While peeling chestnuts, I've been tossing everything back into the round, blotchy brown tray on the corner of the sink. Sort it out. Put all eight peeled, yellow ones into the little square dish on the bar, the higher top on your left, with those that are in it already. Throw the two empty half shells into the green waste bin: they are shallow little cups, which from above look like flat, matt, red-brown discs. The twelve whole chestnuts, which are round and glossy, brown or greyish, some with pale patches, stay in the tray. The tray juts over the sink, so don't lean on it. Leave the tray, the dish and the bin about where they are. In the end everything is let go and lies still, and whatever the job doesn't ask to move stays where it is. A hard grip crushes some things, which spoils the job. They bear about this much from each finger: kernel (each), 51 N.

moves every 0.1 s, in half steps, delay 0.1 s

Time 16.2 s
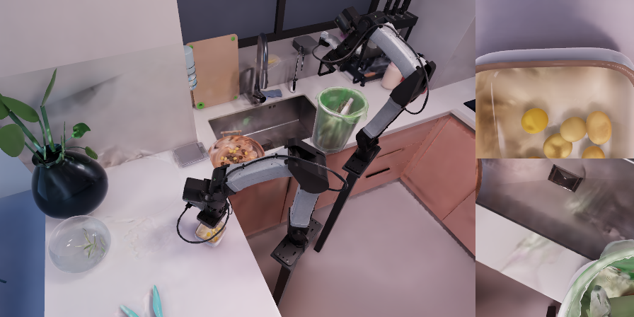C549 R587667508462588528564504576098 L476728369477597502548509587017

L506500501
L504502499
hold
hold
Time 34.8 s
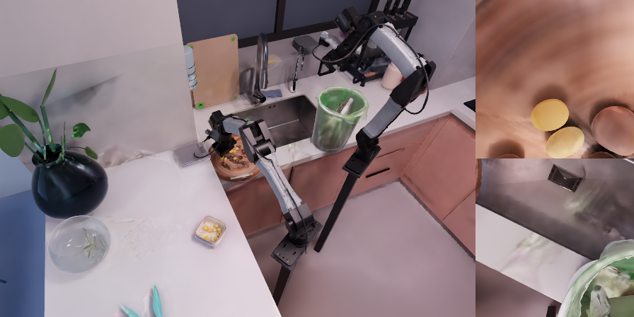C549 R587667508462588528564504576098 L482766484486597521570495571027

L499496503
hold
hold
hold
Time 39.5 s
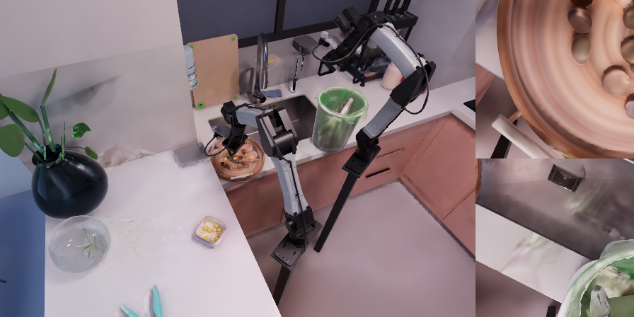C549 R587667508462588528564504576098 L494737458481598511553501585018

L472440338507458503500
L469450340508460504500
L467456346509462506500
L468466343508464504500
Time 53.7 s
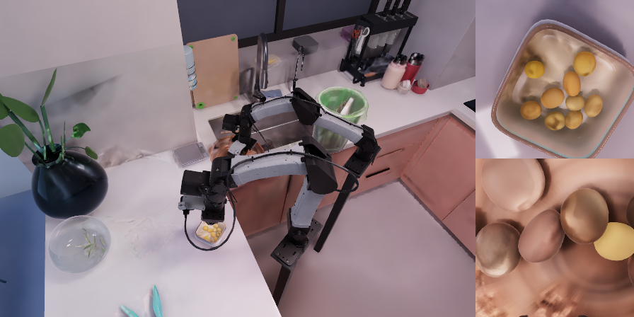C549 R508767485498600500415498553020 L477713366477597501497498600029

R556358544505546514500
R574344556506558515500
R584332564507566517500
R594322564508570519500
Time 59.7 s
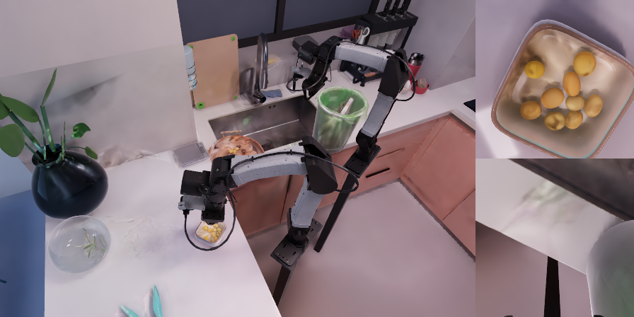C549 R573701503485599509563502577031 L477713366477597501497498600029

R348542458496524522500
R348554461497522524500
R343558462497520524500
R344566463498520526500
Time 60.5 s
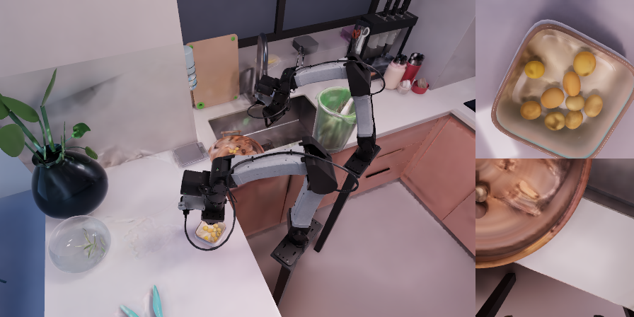C549 R532726487477597506571512570031 L477713366477597501497498600029

R349582460495514528500
R351582459495512528500
R354582456494512526500
R365572461492512524500
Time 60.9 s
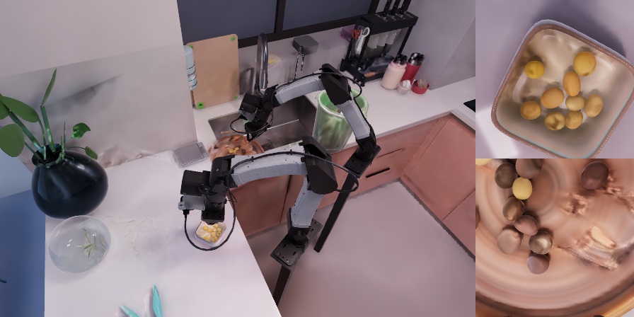C549 R512743481470595505572519566031 L477713366477597501497498600029

R379564464492510524500
R402552470494508519500
R417544474496506515500
R433538483498506511500
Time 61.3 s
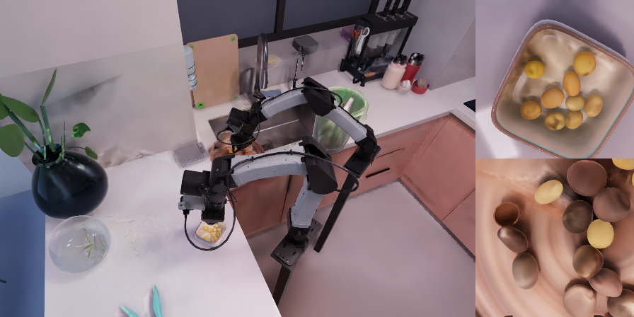C549 R496755476464593503573526564031 L477713366477597501497498600029

R447538486498504508500
R462534490499504506500
R468534493
R474528494
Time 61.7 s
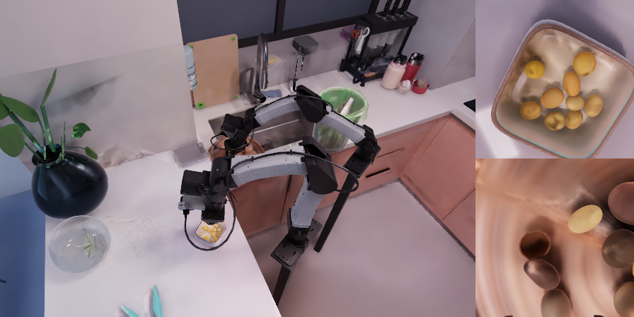C549 R489761474462592503573528563031 L477713366477597501497498600029

R477524494
R479520495
R479518495
R483512492
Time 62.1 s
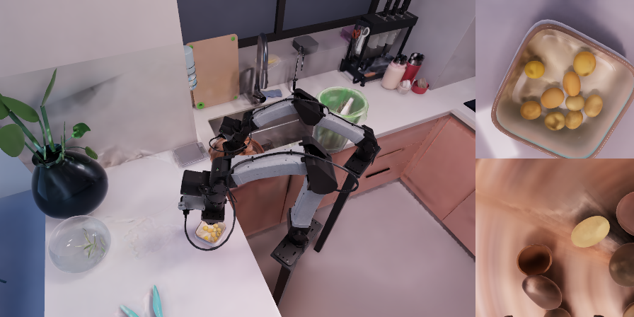C549 R487764475462592503573529562031 L477713366477597501497498600029

R486508493
R488506493
R487504492
R487504492
R487504492
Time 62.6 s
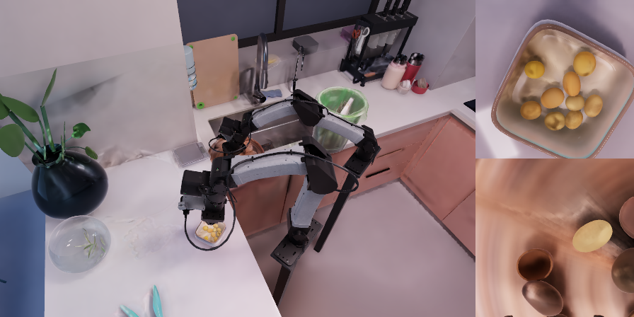C549 R487765475461592503573529562031 L477713366477597501497498600029

R488504493
R493504497
R497502502
R498500504
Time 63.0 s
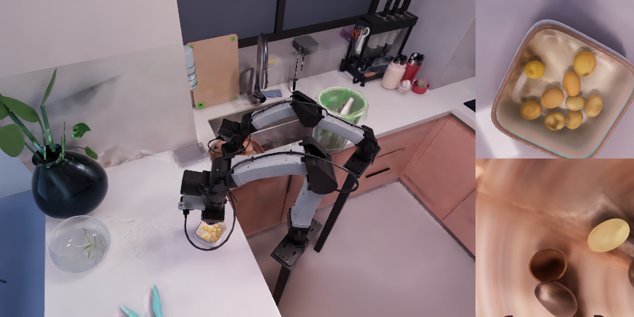C549 R485766473460592502573530562031 L477713366477597501497498600029

R499500506
R501500504
hold
R498510504
R495518506
R492524510
R494528509
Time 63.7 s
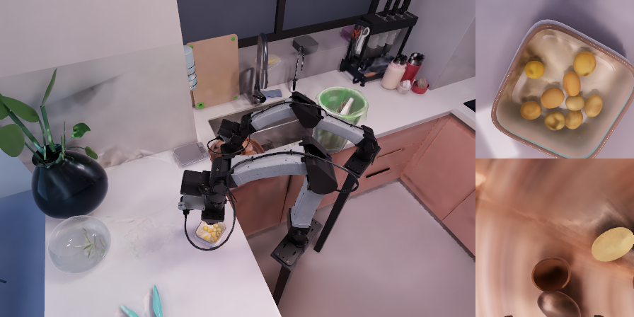C549 R484767473460591503573530562031 L477713366477597501497498600029

R494524509
R493520507
R493516507
R495514506
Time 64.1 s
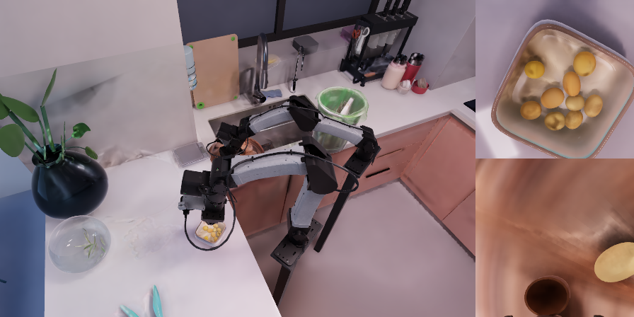C549 R483772474460591503573530562031 L477713366477597501497498600029

R496514505
R498514504
R501514504
R502514503
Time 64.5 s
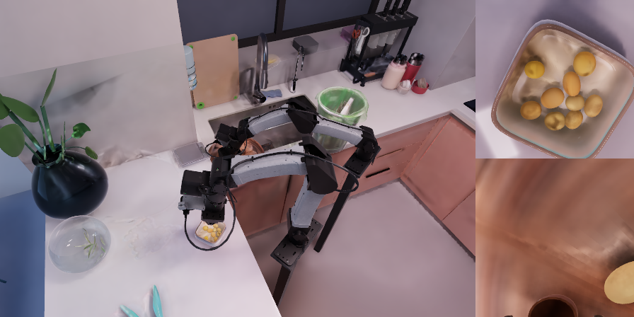C549 R481774474459591503572531562031 L477713366477597501497498600029

R501514504
R499512506
R502510506
R506508505
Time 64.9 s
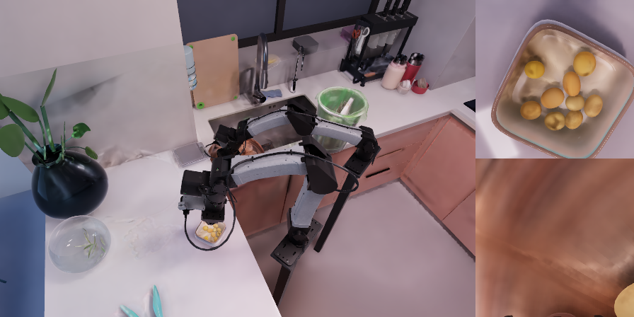C549 R479775474458591503572531562031 L477713366477597501497498600029

R511506502
R511504502
R509504503
R509504503
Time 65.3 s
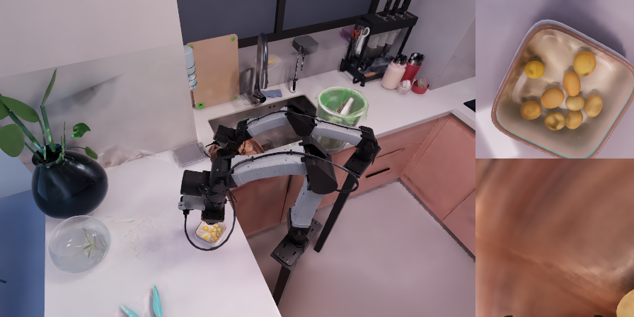C549 R479775474458591503572531562031 L477713366477597501497498600029

R508502502
R506502501
R504500502
hold
R503502501
hold
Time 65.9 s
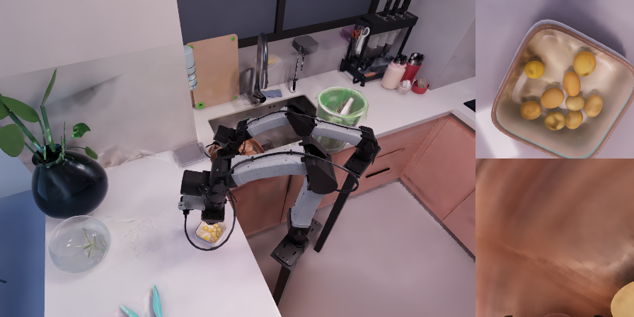C549 R480776474460591503573530562031 L477713366477597501497498600029

hold
hold
hold
R497500499499500503495
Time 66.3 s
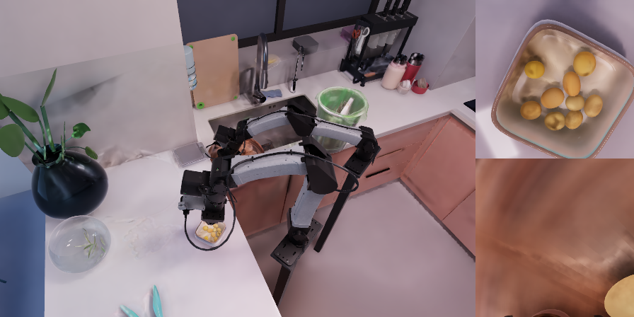C549 R481776474461592503573529562031 L477713366477597501497498600029

R497500499499500503495
R497500499498500501492
R499500498498500501492
R499502498498500501492
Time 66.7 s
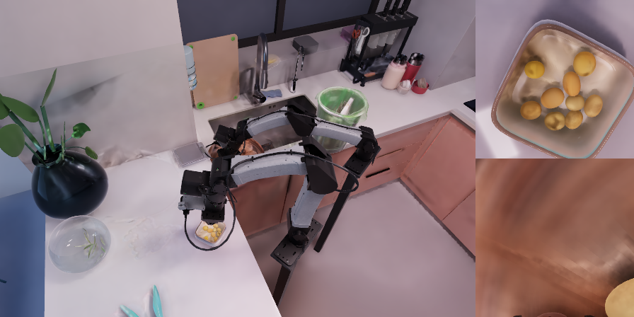C549 R480776474460592503573530562022 L477713366477597501497498600029

R499500498498500501492
R501500497500500500492
R502502499500500500492
R500488500500500500495
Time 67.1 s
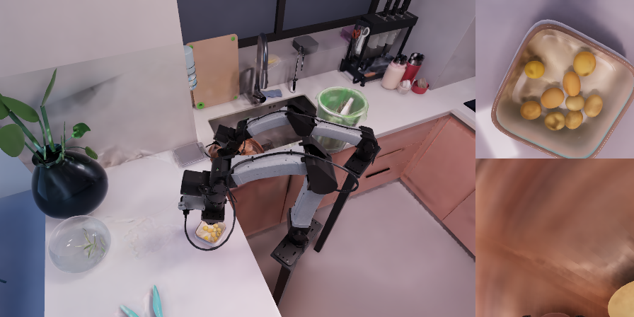C549 R480776474460591503573530562017 L477713366477597501497498600029

R497474499500500500495
R497448502500500500506
R496422505
R503408508
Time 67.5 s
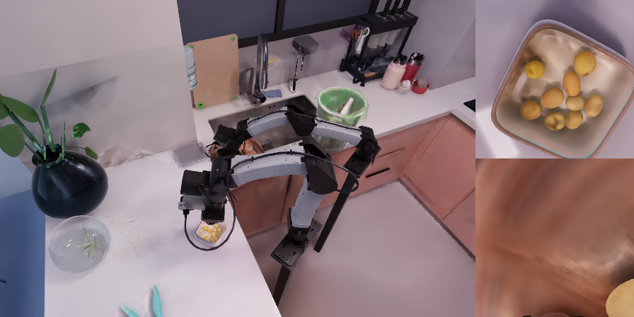C549 R481776474461592502573529562017 L477713366477597501497498600029

R506394513
R516386516502504506500
R521382517502506506500
R529382521503508508500
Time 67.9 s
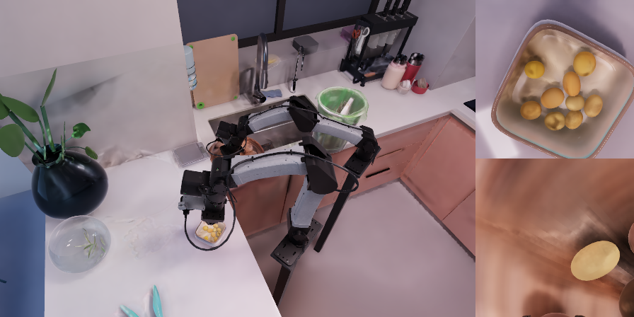C549 R485770475465594502575527561017 L477713366477597501497498600029

R536384524503510508500
R560370532502516506500
R574354541503520505500
R590338547503524505500
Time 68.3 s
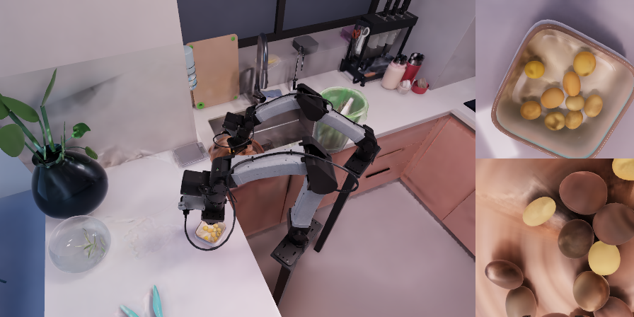C549 R496760478468595503578525558017 L477713366477597501497498600029

R597330550505526507500
R609336549506526501500
R619346547505526497500
R628360546504524495500
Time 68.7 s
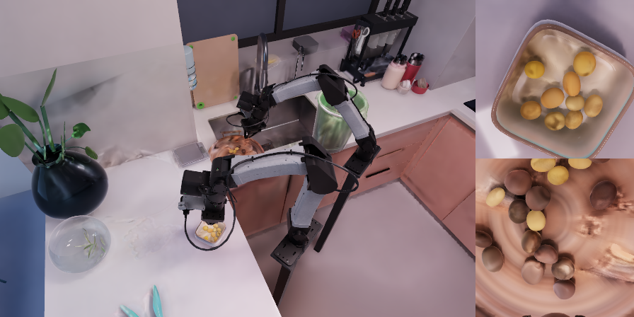C549 R511737486467594507583525549017 L477713366477597501497498600029

R641372544503524491500
R650378543502526489500
R653382541502526489500
R661394541501524487500
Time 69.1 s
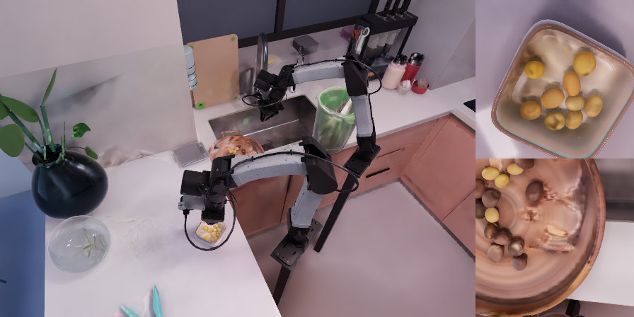C549 R530719494470595510589524538017 L477713366477597501497498600029

R668404541503524486500
R675418541502522484500
R677430537502520484500
R682446536502516484500
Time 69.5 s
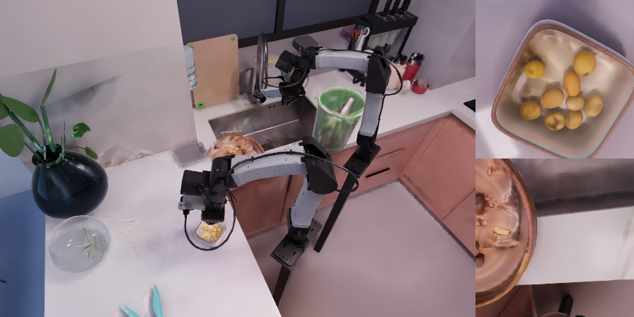C549 R553705503475596514595521524017 L477713366477597501497498600029

R681458534502516484500
R682476533500514486500
R676486531500512486500
R659494525499508488500
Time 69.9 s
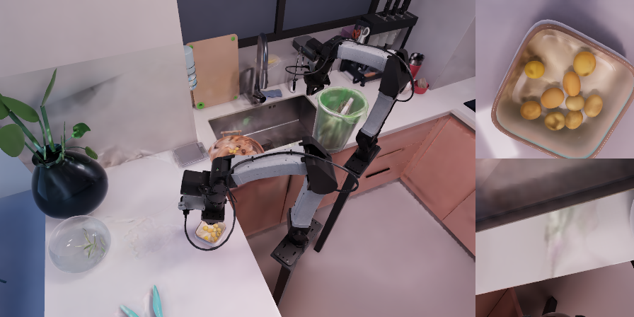C549 R580700513483597518598515510017 L477713366477597501497498600029

R639494519499504491500
R610502512500500493500
R588512508500498493500
R558522499501496494500
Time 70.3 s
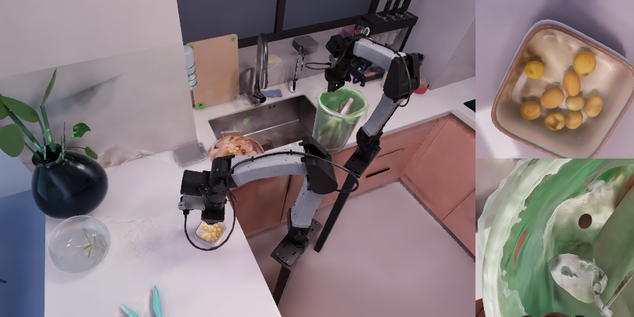C549 R604702520491598517600510500017 L477713366477597501497498600029

R535528498503494498500
R519524499506494501500
R512518499508494504500
R507510503509496503500
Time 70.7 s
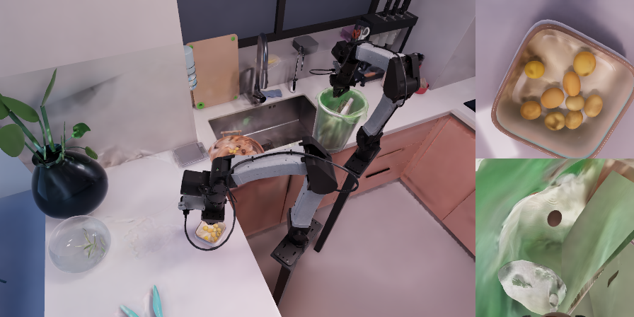C549 R610710520493599514600507501017 L477713366477597501497498600029

R501506502509496503500
R497502499509496503500
R499500498508498504500
R498492497507498503500
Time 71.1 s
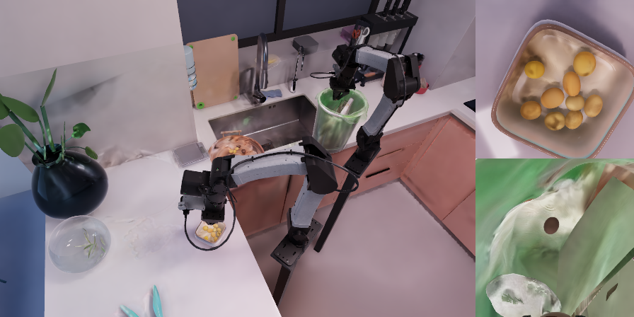C549 R611714520492599515600507502017 L477713366477597501497498600029

R498486497507498503500
R499484496507500503500
R501484494507500503500
R500484493
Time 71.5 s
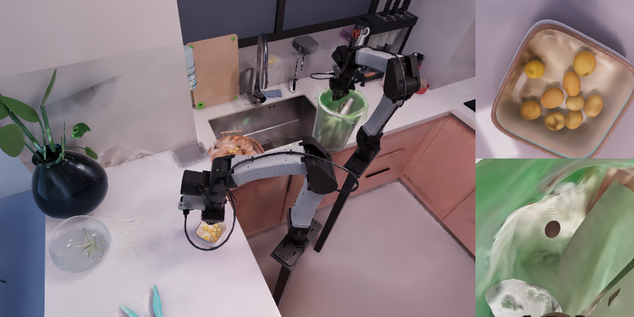C549 R611714521492598516600508502017 L477713366477597501497498600029

R500484493
R500486493
R501494494
R501500494
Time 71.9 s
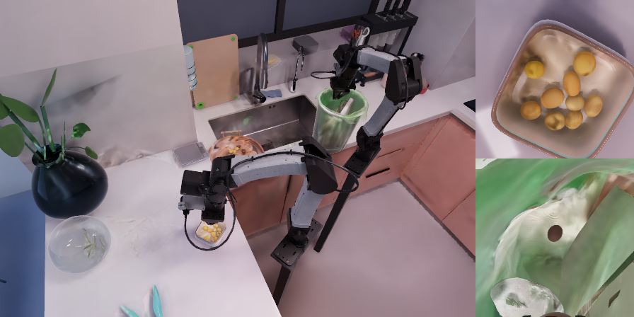C549 R611712521491598519600509502017 L477713366477597501497498600029

R501504494
R502502496
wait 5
R498500501500500500514 L506500520498504501500
R498500501500500500512 L511500541498508501500
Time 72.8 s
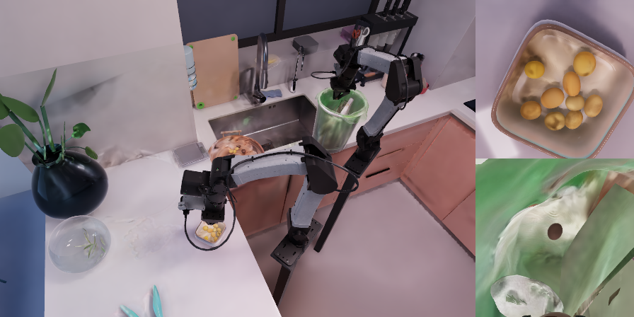C549 R611712520491598519600509502019 L477713366477597501497498600029

R498482501500500500507 L520502576495530503500
R501466502 L529506596492550503500
R499442503 L533514608489566505500
R497426507 L529518611487574506500
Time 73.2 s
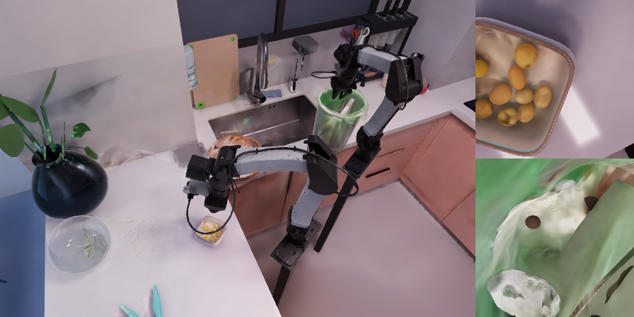C549 R611710519491598517600509502029 L480713379476597504516499599029

R498434504 L524522614487580509500
R502448499 L520524615485582510500
R503468493 L514534614485584510500
R501476494 L510544614484584508500
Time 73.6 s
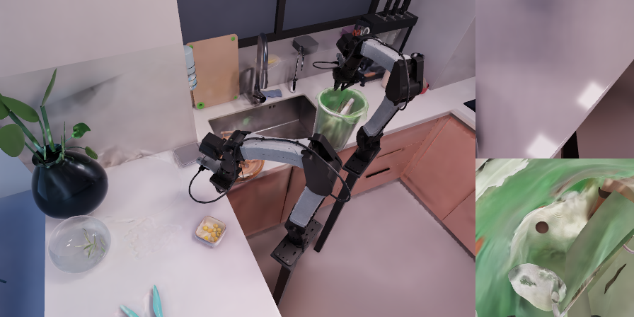C549 R610700521490597521600510503029 L486714399475596510555505583029

R499486498 L504548616485584510500
R498492504 L497544620486586512500
R499496506 L489542626488588515500
R498496508 L486542628491588516500
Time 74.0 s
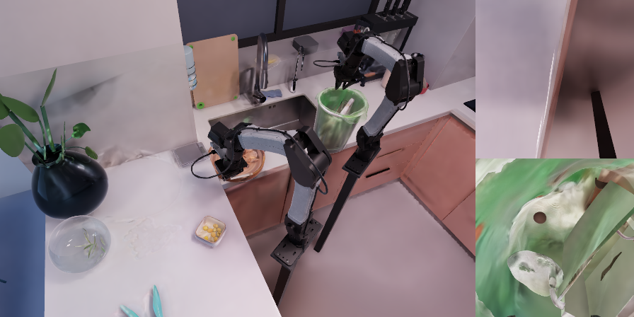C549 R611698519491598519600509502029 L490722416480597513585511551029

R497494509 L486550625491588516500
R497494509 L488554624491590516500
R497496509 L485560624490592514500
R499498506 L485564624492592513500
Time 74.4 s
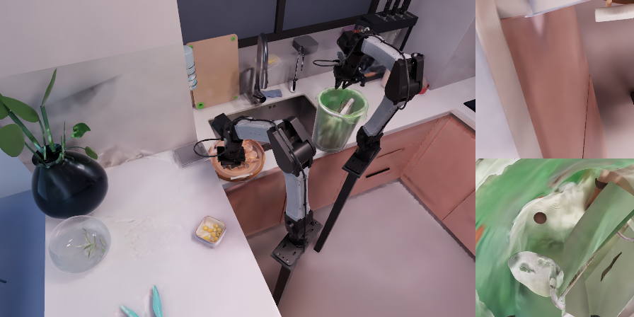C549 R611698520491598518600509502029 L490730435482597517598517509029

L486568621492592513500
L489570619491594511500
L493572618490596510500
L497574620490596507500
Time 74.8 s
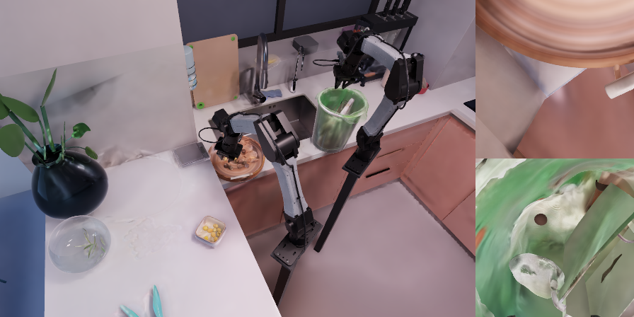C549 R611698520491598519600509502029 L487740453485597519591521465029

L503574611489592505500
L508574601488590503500
L514570578487576502500
L516570559486564500500
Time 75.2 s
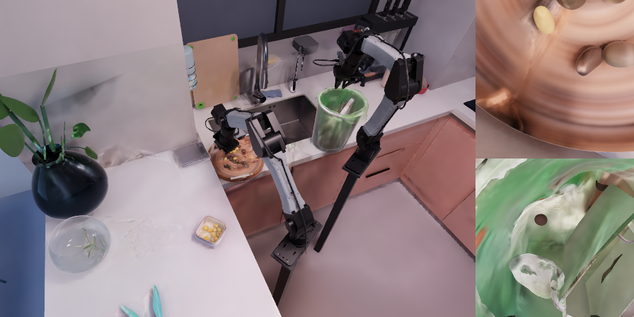C549 R611698520491598519600509502029 L484749472487597522567525430029

L518568536488544496500
L516568523489528495500
L517566510490516492500
L516562506493508493500
